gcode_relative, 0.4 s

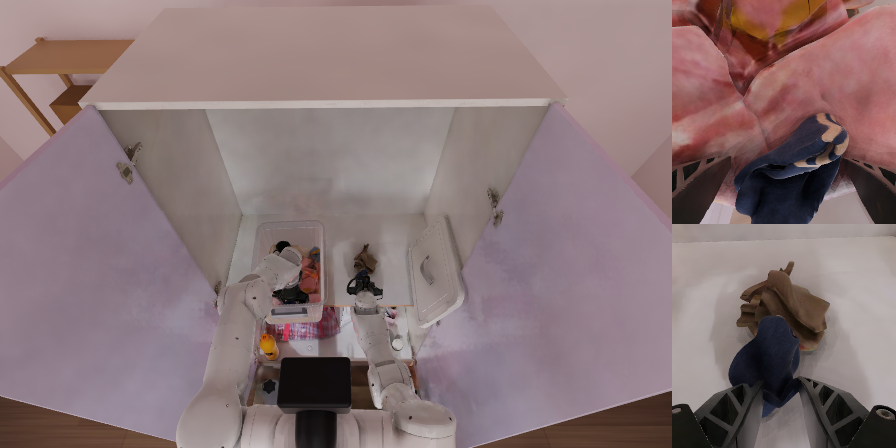R 626 -121 47, 82 -3 -58, -3 -100 0, 20. L 478 170 97, -17 -2 -98, -34 -94 8, 77. Camera -73 -45 1312, 63 4 -78, 5 -100 -1

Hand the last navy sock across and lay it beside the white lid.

T1 G91 G1 X19.6 Y-9.0 Z-0.1 A0.0 B0.1 C0.5 S0.0
T2 G91 G1 X0.8 Y0.0 Z0.1 A-0.1 B0.5 C0.1 S35.9
